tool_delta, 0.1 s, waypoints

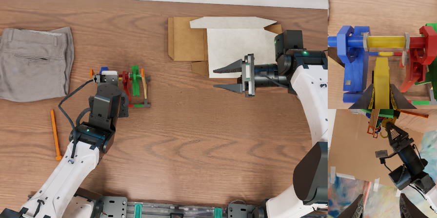R 136 663 286, -97 25 5, 1 26 -96, 35. L -155 784 294, -5 66 75, 100 3 4, 14. Camera 921, 0 96 30, 100 0 0

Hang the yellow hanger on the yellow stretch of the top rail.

R500500500500500500501 L513502505496502500486
